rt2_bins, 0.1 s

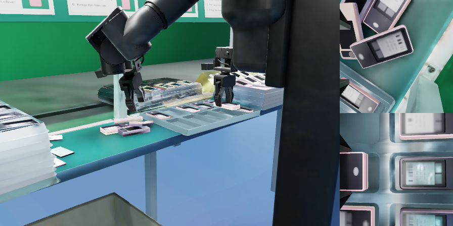R 226 -145 56, 0 1 -100, -7 -100 -1, 52. L 353 220 84, -1 -27 -96, 45 -86 24, 72. Camera -628 980 384, 70 -66 -26, -69 -73 0

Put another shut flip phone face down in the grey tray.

0 128 129 128 129 128 128 164 128 129 126 134 130 136 82
